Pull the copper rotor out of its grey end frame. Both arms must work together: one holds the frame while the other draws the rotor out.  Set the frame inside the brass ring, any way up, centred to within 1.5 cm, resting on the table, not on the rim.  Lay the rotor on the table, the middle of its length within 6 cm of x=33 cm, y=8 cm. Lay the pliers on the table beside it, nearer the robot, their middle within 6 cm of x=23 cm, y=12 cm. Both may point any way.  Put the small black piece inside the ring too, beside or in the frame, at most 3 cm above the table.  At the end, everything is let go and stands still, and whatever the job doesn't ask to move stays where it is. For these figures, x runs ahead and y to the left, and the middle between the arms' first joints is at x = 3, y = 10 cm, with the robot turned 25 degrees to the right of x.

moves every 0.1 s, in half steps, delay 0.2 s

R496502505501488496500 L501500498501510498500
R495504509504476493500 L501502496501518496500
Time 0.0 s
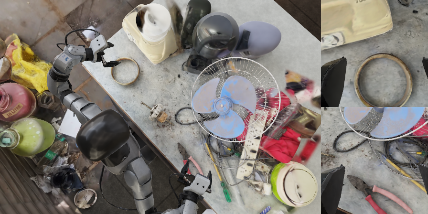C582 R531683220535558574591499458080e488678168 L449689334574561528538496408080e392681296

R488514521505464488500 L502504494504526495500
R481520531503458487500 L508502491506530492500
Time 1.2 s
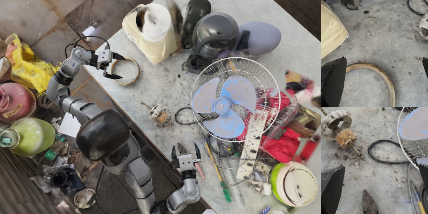C582 R518698240491551585597485519080e491688171 L456697319586550488490495401080e389687290

R465530541500468494500 L523522448502522494500
R462532544499466492500 L525528437501524493500
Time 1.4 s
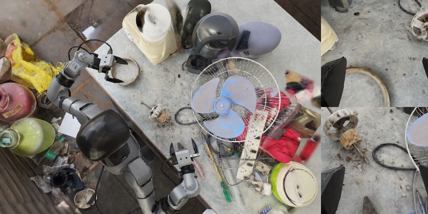C582 R515701245484551585594483529080e493689172 L458699314585549482482495402080e389688289

R468528538501470493500e531492513 L522524443501522493500
R467530535501470493500e534492516 L524524441502524491500
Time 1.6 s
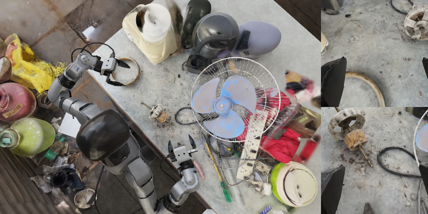C582 R513703248477551583591481537080e496689174 L460701309585547476475495403080e389690289

R468530538501468493500 L525526440501524490500
R470524535501470493500 L524524444501522490500
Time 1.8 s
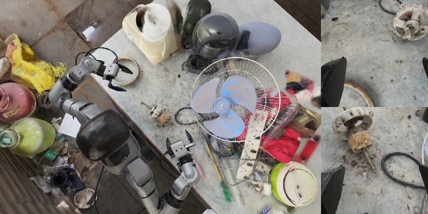C582 R511706251472552581588479544080e499689175 L462703305584545471469495405080e389692288

R472524526498472496500 L523522448499522492500
R476522522498474496500 L520518454499520492500
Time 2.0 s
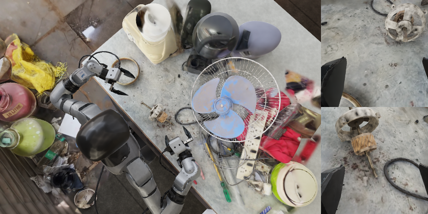C582 R509708254467552579584477550080e501689177 L463705301584543466464496407080e389693287

R478518520500474494500 L518516457499518492500
R481516516500478494500 L515514463501516493500e503502503
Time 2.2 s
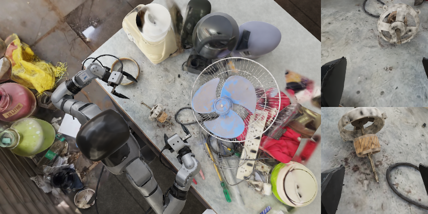C582 R507710256463553576579476556080e504690179 L465707297583540461459496409080e389695287

R485508508500486497500 L511508475501510496500e502496504
R488504508501486498500 L511506478501510496500
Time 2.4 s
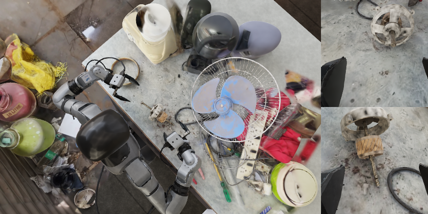C582 R506712258458555572574475562080e506690182 L467709294582538457454497411080e390696287

R488502508503484497500 L510504482500510494500
R491502511502484494500 L511504481500512494500
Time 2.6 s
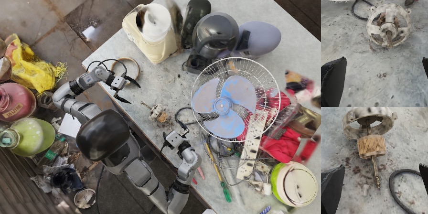C582 R506713258456555571573475564080e507691182 L467709293581538455453498412080e390695287

R489502509501484496500 L510506482497512495500
R489502509501484496500 L510506482497512495500
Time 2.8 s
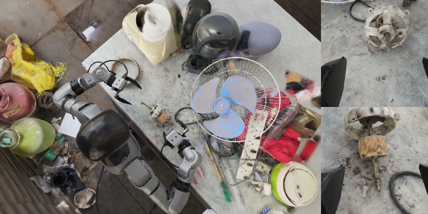C582 R505714259454555570570474567080e508691184 L468710291581537453451499413080e391696288

R489502509503484497500 L510506482498510496500
R490500505503488497500 L507504485498508496500
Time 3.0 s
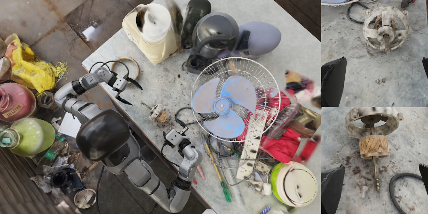C582 R505715260452556567566474570080e509692185 L470710290580535451448499415080e392697289

R492496504503492497500 L505502488500506497500
R493492502504494498500 L504498493
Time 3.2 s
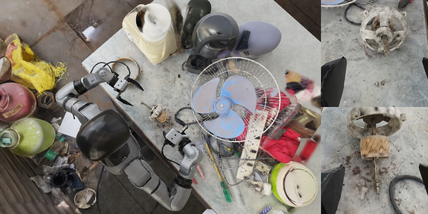C582 R505716260450557565564473572080e510693186 L470711289579534449446499416080e392698289

R495490503504494498500 L501498493
R495490503 L501496493
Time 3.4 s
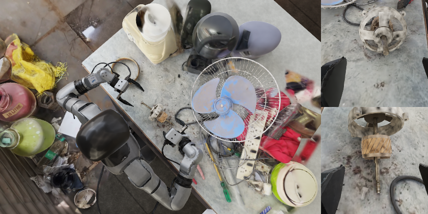C582 R504716260450557565564474572080e510693186 L470711289579534448446499416080e393698289

R495490503 L501496493
R495492503 L500498494
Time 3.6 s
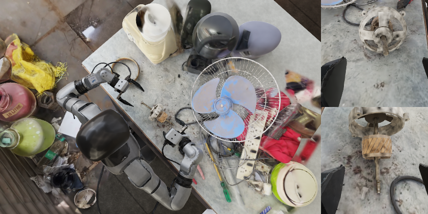C582 R504716260449557565563473573080e510693187 L470711289579533448445499416080e393698289

R496494502 L501498496
R497496503
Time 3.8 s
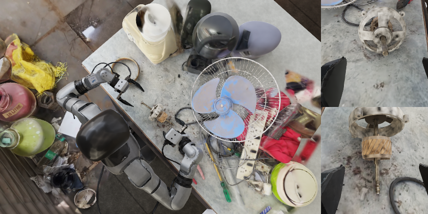C582 R504715260449557565562473573080e510693187 L470711289579533448445499416080e393698289

hold
hold
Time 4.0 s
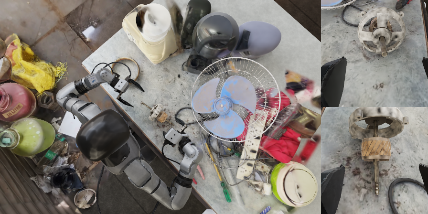C582 R504715260449557565562472573080e510693187 L470711289578533448445499417080e393698289

hold
hold
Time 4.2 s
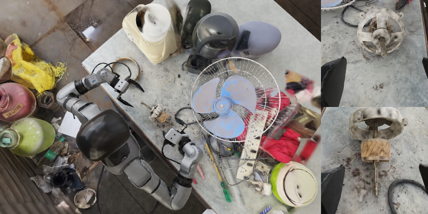C582 R504715260449556565562471573080e510693187 L471711288578533447444499417080e393698289

R490518512 L520512486497500495489
R478536526 L540524471493500489489
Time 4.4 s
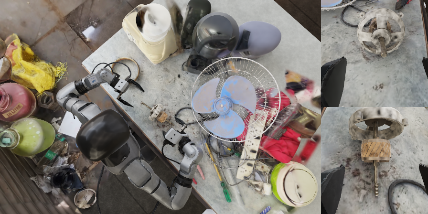C582 R504715260449556565562472573080e510693187 L471711288578533447444499417080e393698289

R483534520 L534522476495500490493
R484534518496502499494 L530524473495500496486
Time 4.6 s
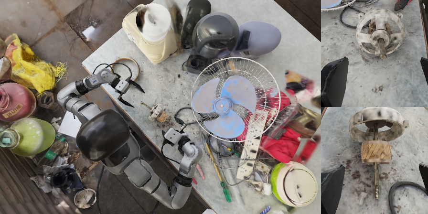C582 R502716262448555565562472573080e510694188 L472712287579531447444500417073e394700289

R487530518497502497494 L531524476496498499487
R485530521 L535522474494500498492
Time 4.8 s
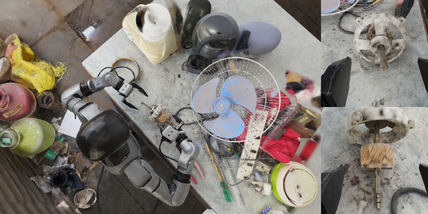C582 R501719264448555565562472573078e510696190 L476714284579528446444500417064e396703289

R487528515 L528520476
R490522512 L520516483
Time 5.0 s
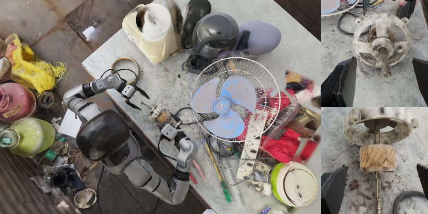C582 R499721266448555565562472573075e510698191 L479715282580525446444500417058e398705290

R492518509 L516516487
R494516510 L515512489
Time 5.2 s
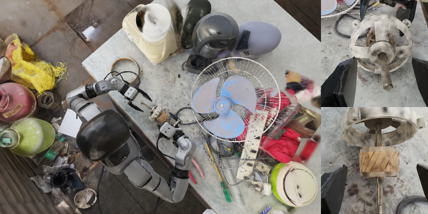C582 R498723267448556565562472573075e510699192 L481717280580525445443500418057e400707290

R494514510 L515510489
R497514510 L513510490
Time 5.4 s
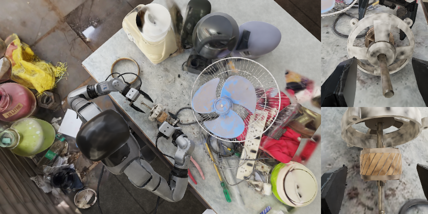C582 R497724268448556565562472573075e510700193 L483717279580525445443499418057e401708290

R495514509 L513508490
R495514509 L513508490
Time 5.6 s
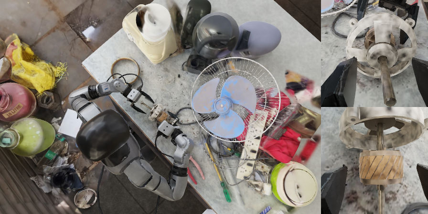C582 R496725269448556565562472573075e510701193 L484718279580525445443499418057e401708290

R496512507 L512506492
R499508504 L507506495
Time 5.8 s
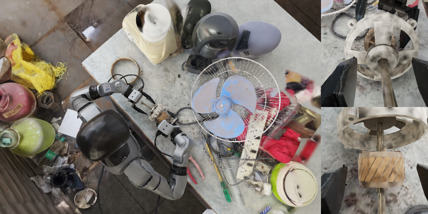C582 R496726270448556565562472573075e510701194 L485719278580525445443499418057e402709290

R500504503 L503504497
hold
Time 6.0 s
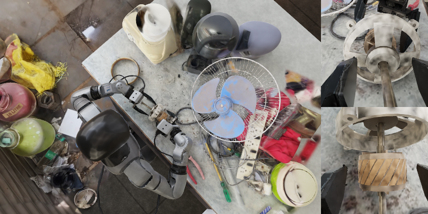C582 R495727270448556565562472573075e510702194 L486719277580525445443499418057e403710290

hold
hold
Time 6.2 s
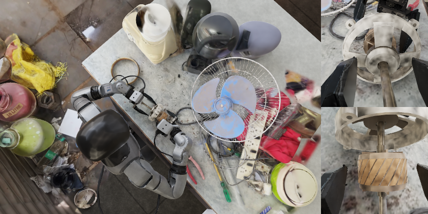C582 R495727270449556565562473573075e510702194 L486719277580525445443499418057e403710290

hold
hold
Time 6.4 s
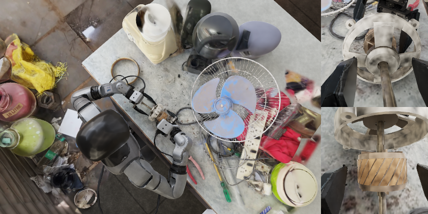C582 R496727270449556565562472573075e510702194 L486719277580525445443499418057e403710290

R500500500500500500461 L500500500501500498463
R500500500500500500461 L500500500500500497463
